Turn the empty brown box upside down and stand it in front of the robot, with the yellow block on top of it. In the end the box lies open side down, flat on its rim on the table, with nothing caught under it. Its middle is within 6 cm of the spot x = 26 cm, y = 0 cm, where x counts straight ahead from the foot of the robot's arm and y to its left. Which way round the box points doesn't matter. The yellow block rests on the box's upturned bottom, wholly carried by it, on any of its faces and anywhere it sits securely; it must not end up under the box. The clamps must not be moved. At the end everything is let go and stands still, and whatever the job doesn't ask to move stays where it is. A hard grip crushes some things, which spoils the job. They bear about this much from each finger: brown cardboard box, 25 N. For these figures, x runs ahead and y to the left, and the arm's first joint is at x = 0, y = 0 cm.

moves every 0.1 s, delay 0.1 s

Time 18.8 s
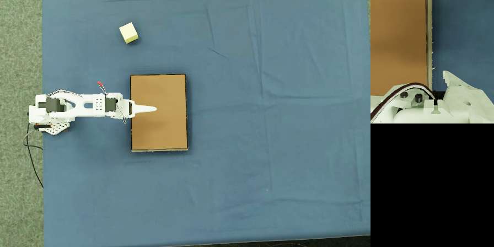C585 R466788283508600500400508497105

R496501500
R496500500
R497500500
hold
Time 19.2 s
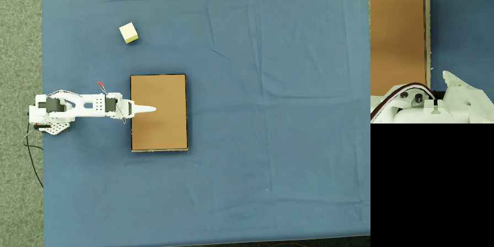C585 R465789283507600500400507497105

hold
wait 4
R503497506500503498493
R506495512501506497493
R509492520502510495484
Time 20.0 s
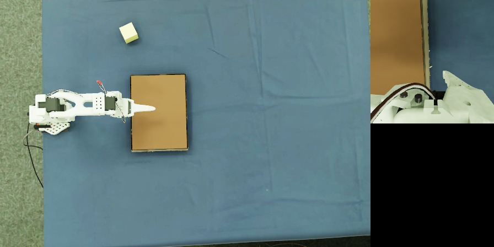C585 R465788284506600500400506501101

R511491526503514494487
R510491530504515495482
R508493533505515496488
R505495534506515496487
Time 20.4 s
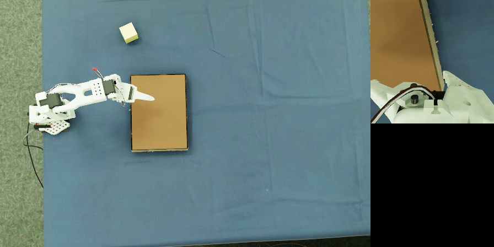C585 R468784296515599504403514522081

R503497534507515496493
R502499535508514497495
R500500536509514498500
R501500521506508497500
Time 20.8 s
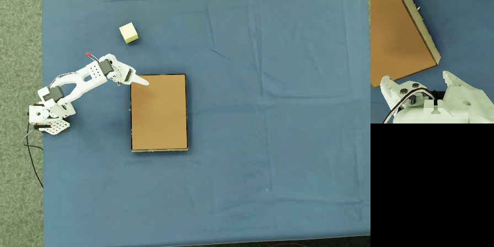C585 R467783310519598511412512545071

R499500521506508498500
R497501531509513499500
R499501522506507499500
R497501521507508499500
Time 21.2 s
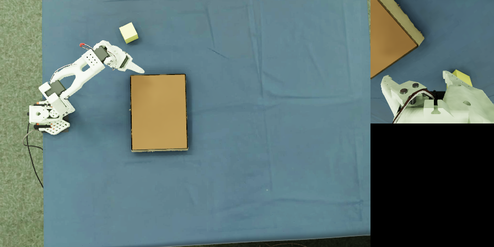C585 R466783320521596517419508558070

R492502531510512500500
R495502522506507500500
R496502518506506501500
R493503522508509501500
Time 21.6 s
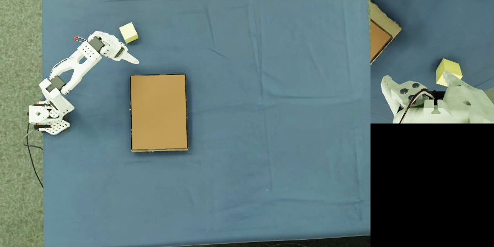C585 R463783329523595524427500568070

R491504523508507501500
R497502513504505501500
R497502511503504501500
R495503511504505501500
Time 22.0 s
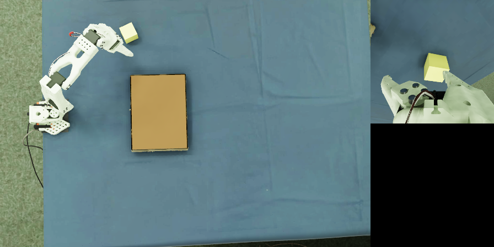C585 R460784336523593529434493575070

R495503511504503501500
R497503509503503501500
R497503509503503501500
R498502509503503500500
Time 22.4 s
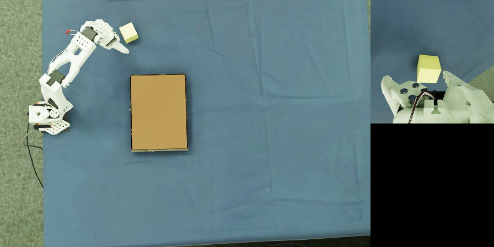C585 R457785339522592531438488578070

R498502509503502500500
R498502509503503500500
R499501507503502500500
R501502504
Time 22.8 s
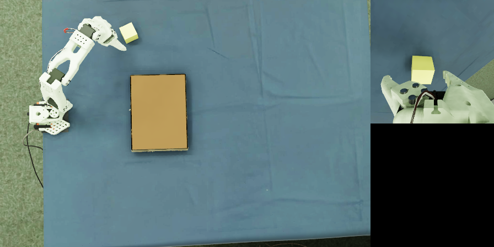C585 R456785341522592533441485579070

R502502503
R501501503
R501501503
R501501502
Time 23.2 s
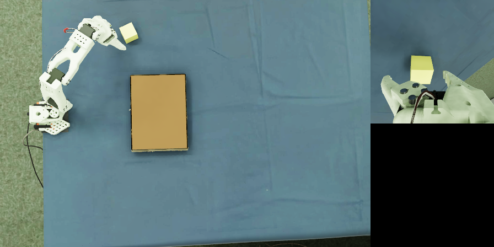C585 R456785342522592534441485579070

R501500502
hold
hold
hold
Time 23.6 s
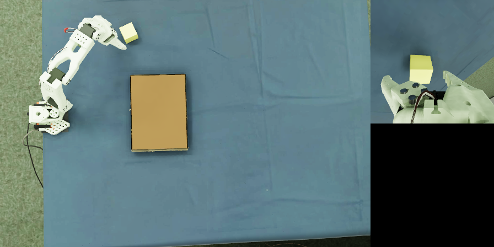C585 R456785342522591534441484579070

hold
R505507504
R511514508500500499500
R514521508
R515523508
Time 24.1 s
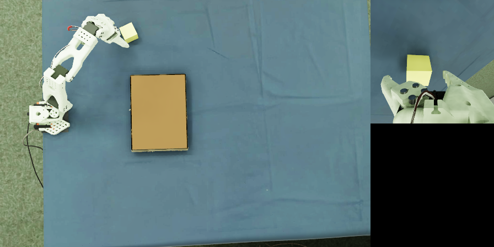C585 R458790345522591535441484579070

R512521505499500499500
R511516503
R509508497499501500474
R507502493499502500474
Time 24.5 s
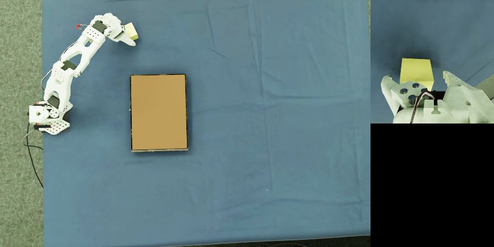C585 R462798348523591534441485579066

R504500495500502500461
R503499497500501500474
R502499497500500500485
R502500497500500500487
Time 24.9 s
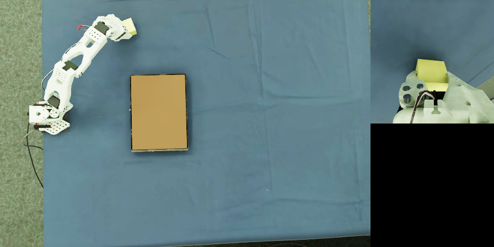C585 R463798348524591534442485580035

R502499497500500500487
R502499497500501500487
R501490497
R499481497
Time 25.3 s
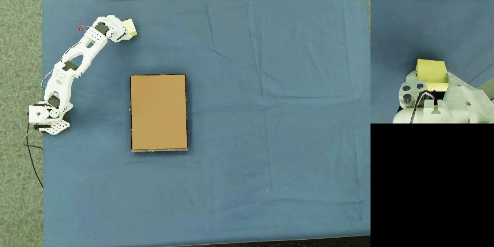C585 R463798347524591534442485580035

R498470496
R497464495
R500475498
R500492500
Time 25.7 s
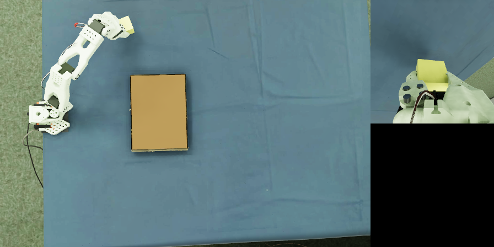C585 R462787346524591534442485580035

hold
hold
R505498490499502500490
R511496481498504499490
R516495475498506499490
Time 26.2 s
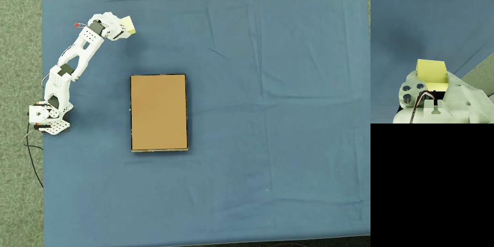C585 R464785343526590534444486582035

R518496473498507499490
R515496478499506498490
R515497477499506499490
R519497474498507499490
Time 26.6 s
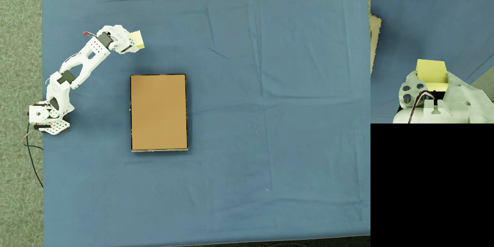C585 R471784332530591528452489587035

R520497473498508499490
R518498473498507499490
R516499470498508500490
R515499471498508499490
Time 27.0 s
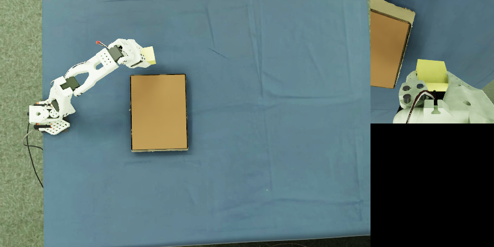C585 R480783321535591522462492592035

R511500470498507500490
R510499467498508500490
R508500470498507500490
R505501469498507500490
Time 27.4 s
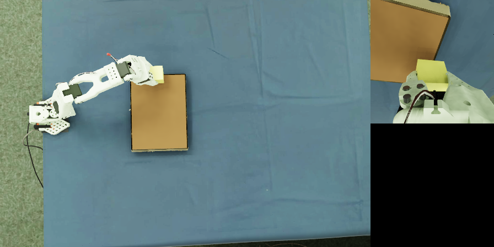C585 R486782308538591515473495596035

R503500468498507499490
R502501471498506500490
R502500486499503499490
R501501489500503499490
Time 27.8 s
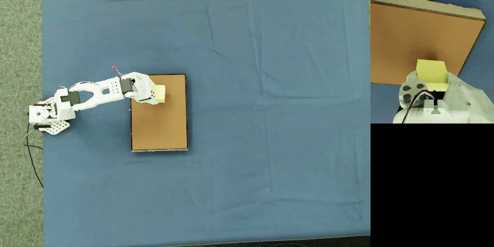C585 R487783295538592508482498598035

R501501485499504499490
R501502485499503499490
R500501489499502499490
R500501491
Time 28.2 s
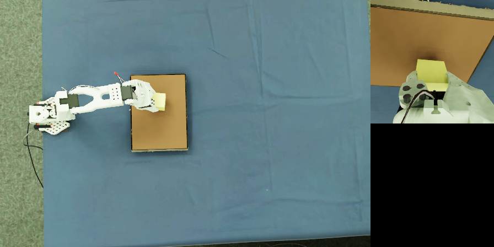C585 R487784290538592505487500599035

R501503496
R501505499
R501507500
R500507500
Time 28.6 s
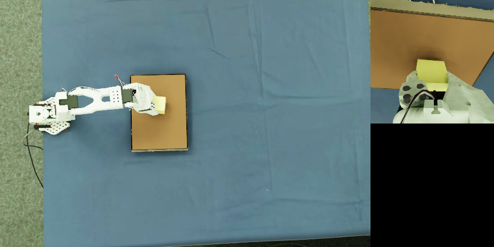C585 R487786288538592504488500599035

R500506500
R501503500
hold
hold
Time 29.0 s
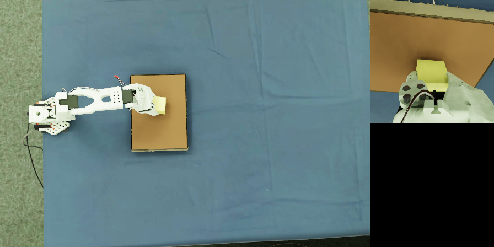C585 R487787288538592504488500599035

hold
R500501500500501499514
R500501500500501500512
R500500500500500500508
hold
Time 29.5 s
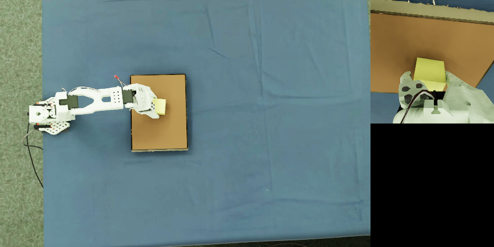C585 R487788288539592504488500599045

hold
hold
hold
R500499502500500500512
R499500504500499500512
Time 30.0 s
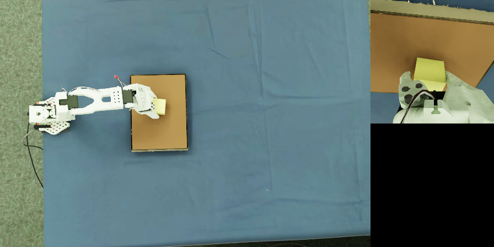C585 R487788288539592504488500599047

R497492503500499500508
R494482501
R489472500
R486466500500499498500
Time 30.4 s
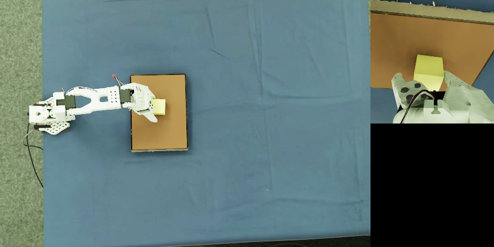C585 R485783288538592504488500599057

R481463500501499493500
R476463499501499490500
R484482500500499496500
R495498501
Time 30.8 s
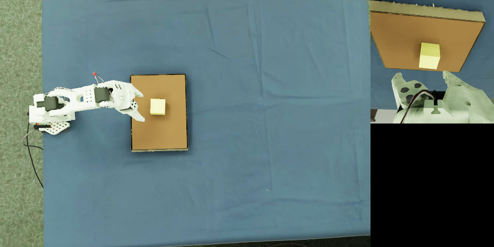C585 R478768287550587506488500599057

R498502501
R498502501
R498502501
R498502501
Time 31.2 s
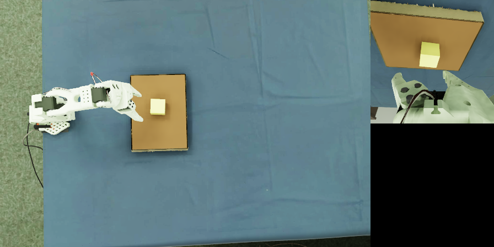C585 R477767287550586506488500599057

hold
hold
hold
hold
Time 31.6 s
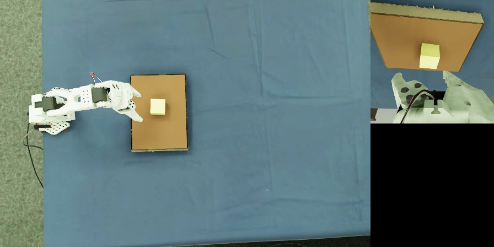C585 R477768287549587506488500599057

hold
hold
hold
hold
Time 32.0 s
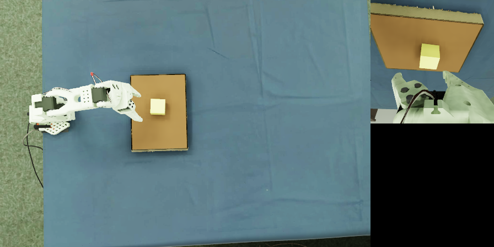C585 R477768287549587506488500599057

hold
hold
hold
hold
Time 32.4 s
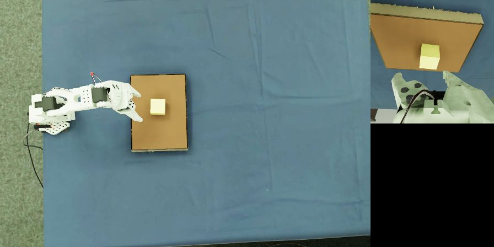C585 R477768287549587506488500599057

hold
hold
hold
hold
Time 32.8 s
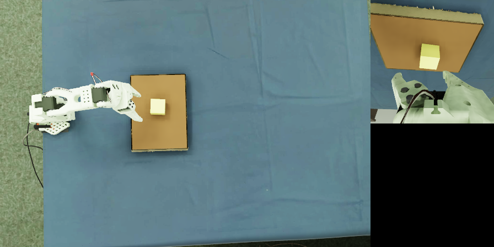C585 R477768287549587506488500599057

done
